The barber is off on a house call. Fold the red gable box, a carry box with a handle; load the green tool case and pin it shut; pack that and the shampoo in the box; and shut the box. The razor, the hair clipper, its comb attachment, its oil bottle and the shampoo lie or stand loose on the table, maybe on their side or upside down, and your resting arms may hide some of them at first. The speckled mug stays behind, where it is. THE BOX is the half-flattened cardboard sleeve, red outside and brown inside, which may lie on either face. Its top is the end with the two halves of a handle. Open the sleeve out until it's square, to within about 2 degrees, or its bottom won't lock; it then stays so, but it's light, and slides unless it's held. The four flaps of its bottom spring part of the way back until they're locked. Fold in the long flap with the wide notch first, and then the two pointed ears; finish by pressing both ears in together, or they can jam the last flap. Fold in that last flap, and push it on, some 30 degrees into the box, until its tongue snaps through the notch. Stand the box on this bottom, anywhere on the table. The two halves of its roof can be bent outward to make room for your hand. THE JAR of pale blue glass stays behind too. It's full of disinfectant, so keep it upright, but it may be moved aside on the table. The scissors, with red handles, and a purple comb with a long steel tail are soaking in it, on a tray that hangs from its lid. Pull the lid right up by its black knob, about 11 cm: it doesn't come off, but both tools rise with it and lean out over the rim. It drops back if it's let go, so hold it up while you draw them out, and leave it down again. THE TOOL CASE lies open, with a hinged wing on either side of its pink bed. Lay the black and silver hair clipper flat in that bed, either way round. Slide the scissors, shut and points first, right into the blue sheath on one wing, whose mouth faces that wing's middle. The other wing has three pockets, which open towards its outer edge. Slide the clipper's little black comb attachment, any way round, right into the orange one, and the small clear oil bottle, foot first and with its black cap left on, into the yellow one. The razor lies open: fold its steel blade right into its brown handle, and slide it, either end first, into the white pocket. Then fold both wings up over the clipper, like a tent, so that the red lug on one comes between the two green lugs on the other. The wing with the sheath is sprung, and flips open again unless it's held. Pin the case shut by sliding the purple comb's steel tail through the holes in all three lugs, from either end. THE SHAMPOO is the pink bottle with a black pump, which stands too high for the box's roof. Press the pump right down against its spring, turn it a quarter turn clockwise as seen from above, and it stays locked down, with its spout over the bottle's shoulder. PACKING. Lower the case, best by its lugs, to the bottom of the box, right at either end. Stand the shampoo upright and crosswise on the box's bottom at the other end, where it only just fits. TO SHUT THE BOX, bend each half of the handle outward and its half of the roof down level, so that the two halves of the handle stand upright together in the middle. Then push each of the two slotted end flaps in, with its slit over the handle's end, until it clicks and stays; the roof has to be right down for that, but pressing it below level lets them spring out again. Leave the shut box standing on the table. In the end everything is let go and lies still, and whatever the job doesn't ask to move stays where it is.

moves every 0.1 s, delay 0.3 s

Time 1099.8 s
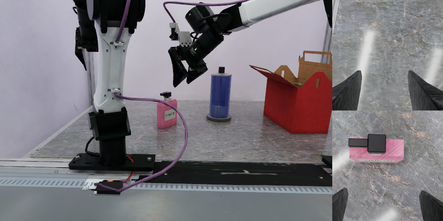C515 R510531460443564552566498575068 L440517457486577563598501520043

R483493497502499505500
R486492497502500505500
R488491498502500505500
R489490498502500505500
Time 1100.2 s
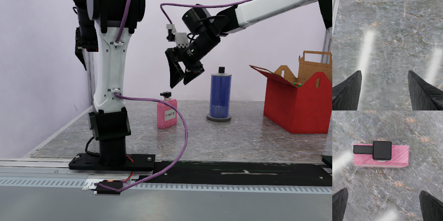C515 R507532461442564551565498576068 L440517457486577563598501520043

R489491498502500505500
R490491498502500504500
R491492498502500504500
R494494499501500503500
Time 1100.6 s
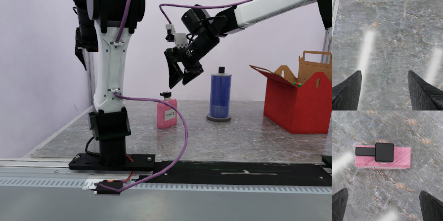C515 R507532461442563551565498576068 L440517457486577563598501520043

R497496501
R500498502
hold
R502501501
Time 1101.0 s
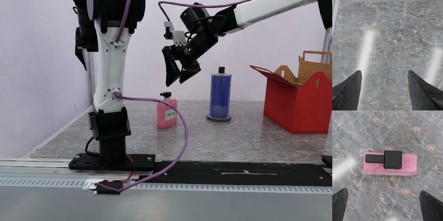C515 R504530460439560552565500576068 L440517457486577563598501520043

R502501501
R502502501
R501501501
R502502501
R501501501
R501501500
R501501500
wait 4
R497507502
R494513504
R491517506
R488518507
R487514508
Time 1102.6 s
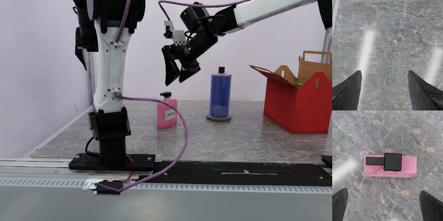C515 R503531460440560552565500576068 L440517457486577563598501520044

R486509509502500503500
R488502507502500503500
R488500507502500503500
R489499507502500503500
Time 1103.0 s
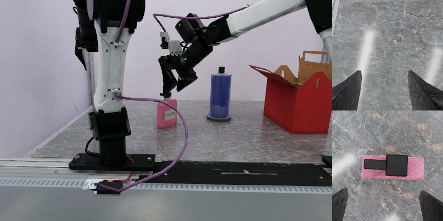C515 R501539461441563551565499576068 L440517457486577563598501520044

R490500507502500503500
R491502507
R492503506
R492502507
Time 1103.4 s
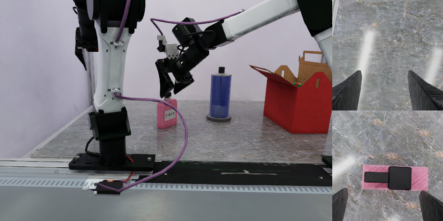C515 R499540463441562551565499576068 L440517457486577563598501520044

R493500507
R494497506
R496495505
R497494504
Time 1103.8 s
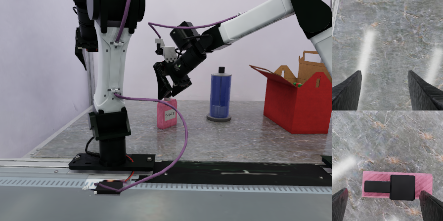C515 R497543464441562551565499576068 L440517457486577563598501520044

R498495504
R498495504
R498496503
R499497503
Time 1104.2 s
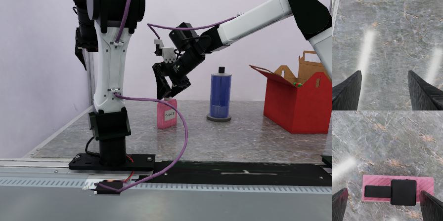C515 R496543464440562551565499576068 L440517457486577563598501520044

R500497502
R500499502
hold
hold
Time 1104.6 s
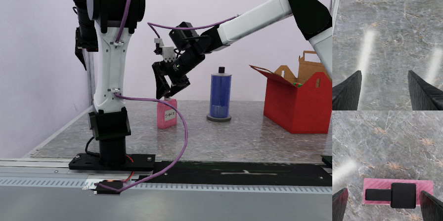C515 R496542465440560552565500576068 L440517457486577563598501520044

hold
hold
hold
hold
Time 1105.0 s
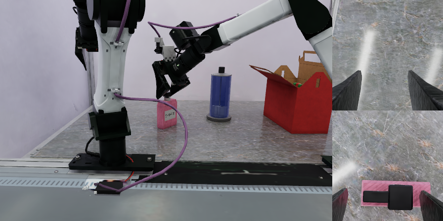C515 R496542465439560552565500576068 L440517457486577563598501520044

hold
R500501499500500500460
R500501499500500500460
R500501499500500500460
R500501499499500500460
R500501499499500500460
R500501499499500500460
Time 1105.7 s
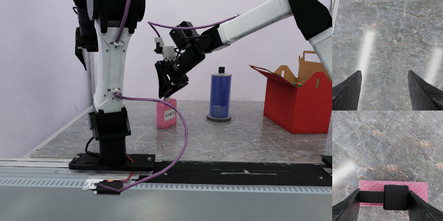C515 R496542465439560552565500576044 L440517457486577563598501520044

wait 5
R501491499
R501481499
R501471499
R500462500
R507451498
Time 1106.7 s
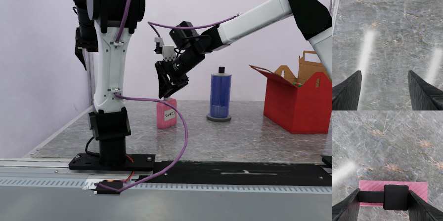C515 R496542465440561552565500576044 L440517457486577563598501520044

R515444494
R524439490501500501490
R529425488502500502490
R522425492504500506490
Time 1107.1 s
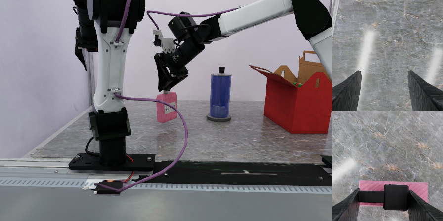C515 R496535465441562551565500576044 L440517457486577563598501520044

R522418493505500507490
R524421492505499507490
R529423490504499504490
R533422488504499504490
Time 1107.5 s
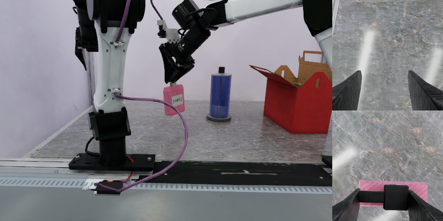C515 R502524462442565550565500576044 L440517457486577563598501520044

R527435490504499503490
R530435488504499504490
R534437486503499503490
R540435483503498502490
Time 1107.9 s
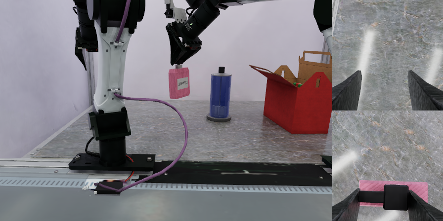C515 R507509460441564550564500576044 L440517457486577563598501520044

R544429482504498503490
R536440485504498503490
R539441485504499503490
R541445487503500502490
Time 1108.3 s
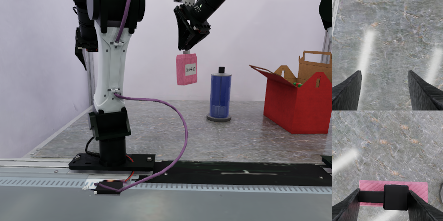C515 R513499457441564549564500577044 L440517457486577563598501520044

R546455498503503501490
R549462510503506501490
R541477514502506500490
R539483519502508500490
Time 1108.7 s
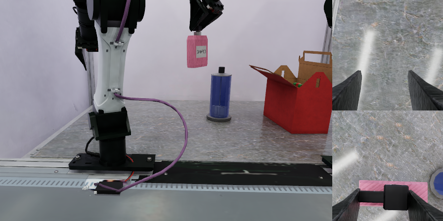C515 R521485455440562550564501577044 L440517457486577563598501520044

R535484522503508501490
R529485520504507502490
R532484523504508502490
R534483524504509502490
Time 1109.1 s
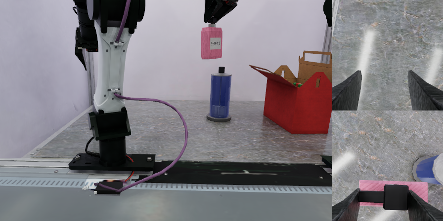C515 R533481461445563554571500571044 L440517457486577563598501520044

R530483520504508502490
R533483521505509502490
R534486522504509502490
R529489519504508501490
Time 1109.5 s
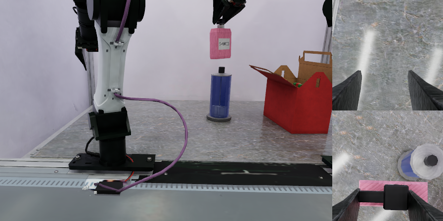C515 R542480469451564559577500564044 L440517457486577563598501520044

R534488521504509501490
R535488521504509501490
R531488517504508501490
R535488518504509501490
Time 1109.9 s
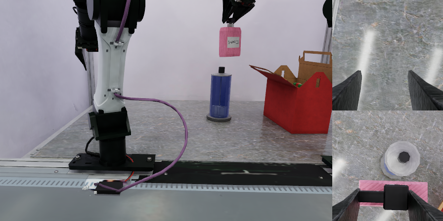C515 R552479477458563565584501554044 L440517457486577563598501520044

R537488517504509501490
R532488514504507500490
R536488515504509500490
R538488514504509500490
